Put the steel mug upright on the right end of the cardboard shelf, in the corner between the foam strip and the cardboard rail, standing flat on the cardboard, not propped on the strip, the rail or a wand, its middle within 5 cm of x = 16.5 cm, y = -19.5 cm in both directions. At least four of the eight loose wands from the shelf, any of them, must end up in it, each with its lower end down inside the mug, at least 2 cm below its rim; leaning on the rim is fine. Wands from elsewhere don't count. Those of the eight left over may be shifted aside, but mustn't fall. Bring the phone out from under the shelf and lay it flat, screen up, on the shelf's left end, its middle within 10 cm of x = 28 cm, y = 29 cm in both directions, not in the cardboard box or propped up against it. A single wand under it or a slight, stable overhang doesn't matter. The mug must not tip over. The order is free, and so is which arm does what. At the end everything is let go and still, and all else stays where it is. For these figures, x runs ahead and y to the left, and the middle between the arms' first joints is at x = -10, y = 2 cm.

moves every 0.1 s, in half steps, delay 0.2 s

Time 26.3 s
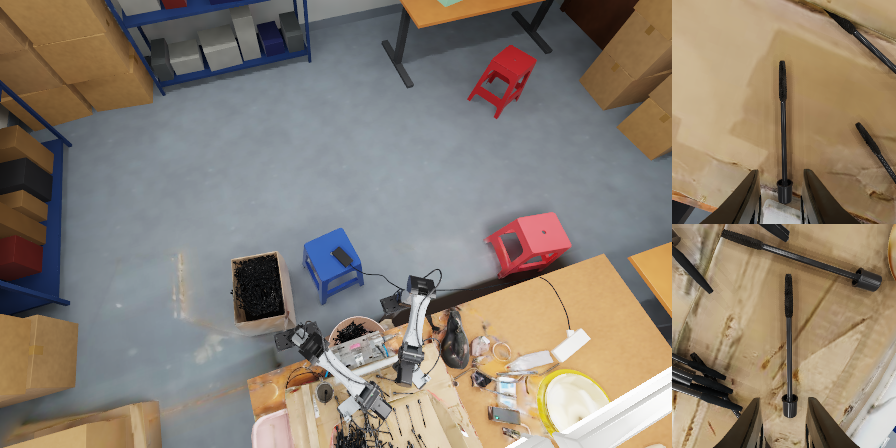C565 R524886226485598490433498575024 L578889253518596479424500435023

R486510492500498500505 L510512487505500504506
R475522482500500500505 L519524478507500508506
R473522488 L513524477507502508500
R466524487 L503532475509504509500
R469524486 L498530471507504508500
R469524486 L501530468505504509500
R470518489 L501528470503504508500
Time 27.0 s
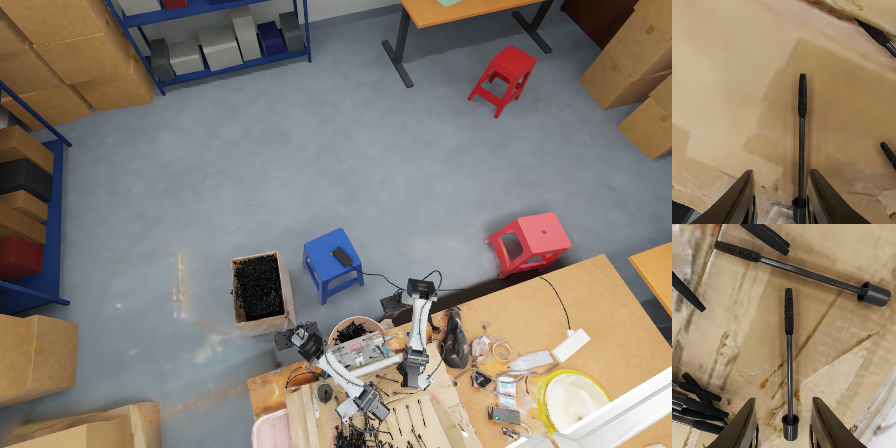C565 R522890225485598490434497575028 L582892253516598485425502434029

R474512490 L500524471503504508500
R478506495 L495518476502504505500
R482506496 L493518477
R484508497 L492520479
R484510497 L493524481
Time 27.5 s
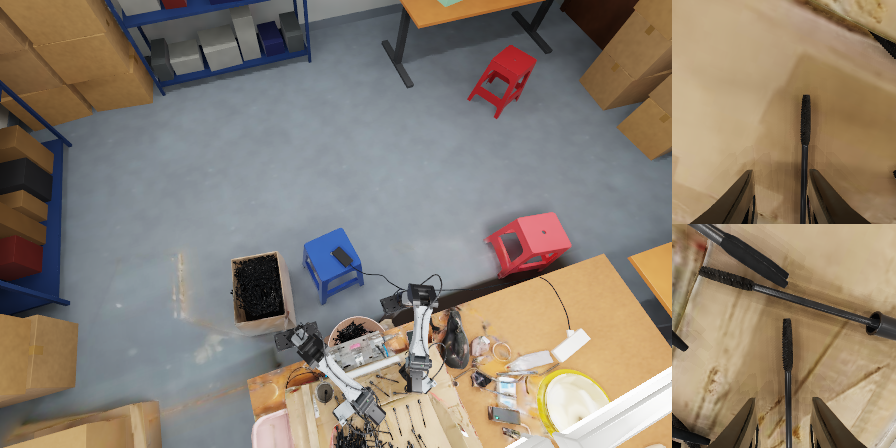C565 R520894223484598491434496575028 L583896251513598488425502434029

R484510497 L495530487
R486504498 L494530493
R486500498 L495528498506502501500
R486498498 L496526500508502501500
R486498498 L496526500508502501500
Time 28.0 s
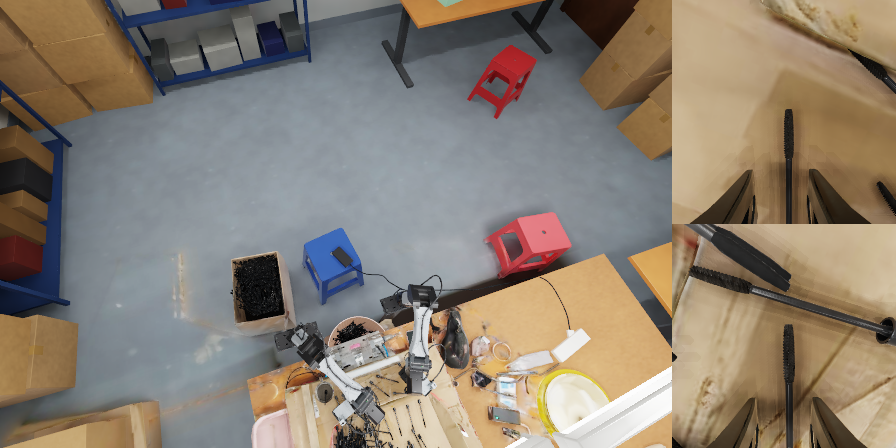C565 R519896223484598491433496574028 L583896248512598485425499434029

R486498498 L496526500506502501500
R486498498 L496524500505502502500
R487498499 L496518498
R492498499 L497512501
R496498500 L497508501
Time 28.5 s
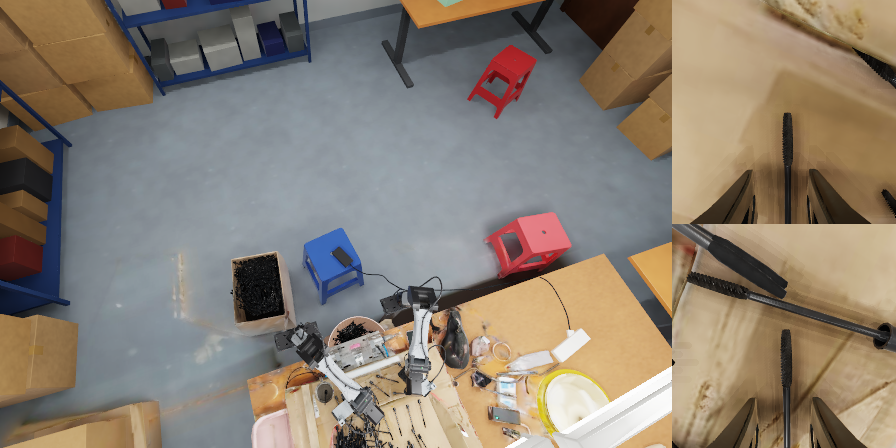C565 R518896223485598490433497574028 L583898248512598486424500434029

L500504500
hold
hold
hold
R501498498498500499471 L500502500500500500471
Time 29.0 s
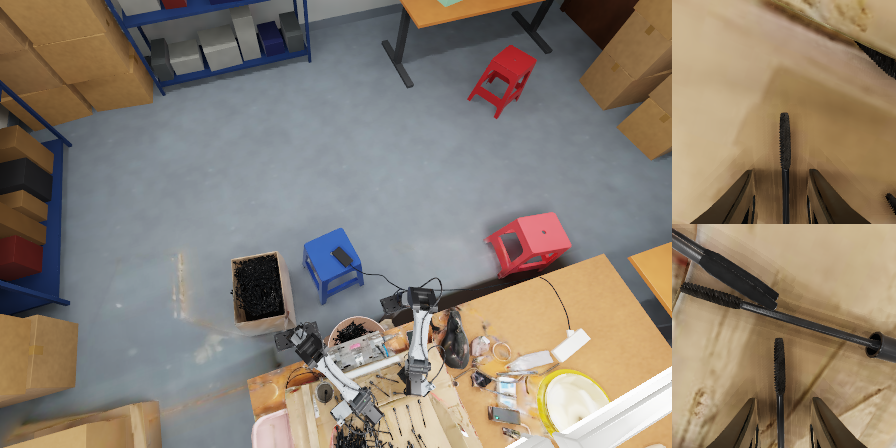C565 R517896223485598490433497574028 L582899248511599487424500435029

R501498498498500499471 L500500500500500500471
R500500500500500500492 L502500501501500498492
hold
hold
hold
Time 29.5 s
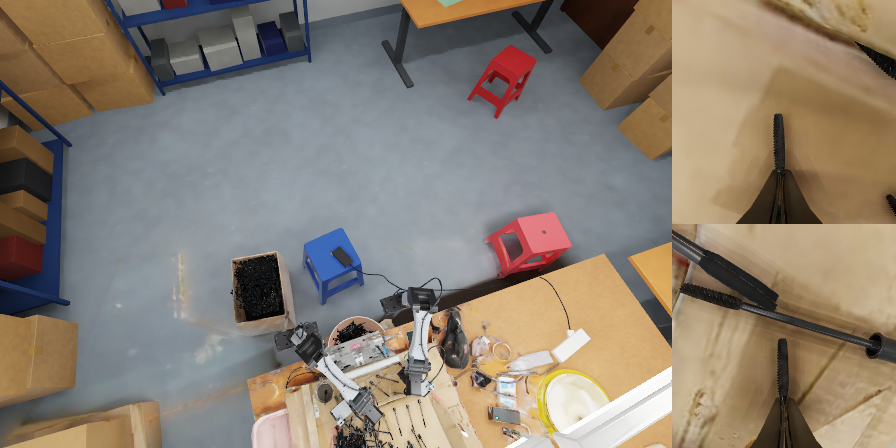C565 R517896223485598490433497574002 L582899248511599487424500435002

R501474498497498503498 L500486500
R501450498493498506498 L500472500497500497498
R500426496481488507498 L494446495490504493498
R502414490469478506498 L485422489482508492498
R499422493465468508498 L470410478471514491498
R495434496464462512498 L455406473464522492498
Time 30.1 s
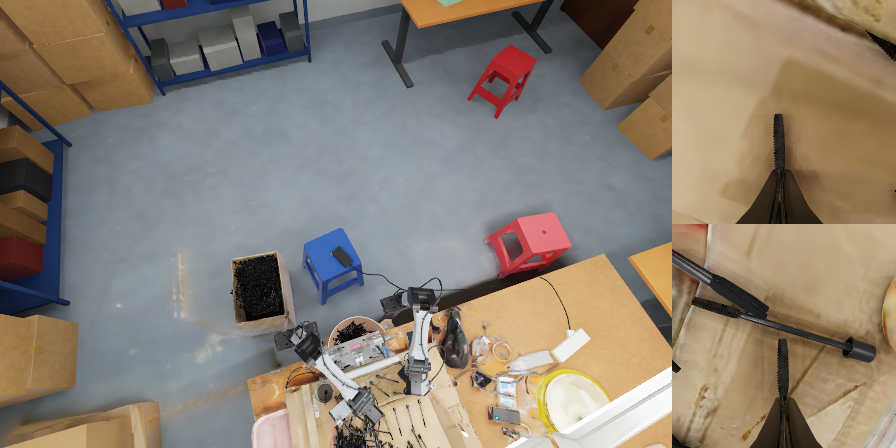C565 R515891222482597486432498573002 L583899249512599489424502435002

R487452499466460517498 L451416473461524493498
R485462500467458520498 L452426474462526492498
R483464499467458520498 L453432477464526492498
R483462499467458520498 L456440487469526490498
R482460501466458522498 L456446491471526491498
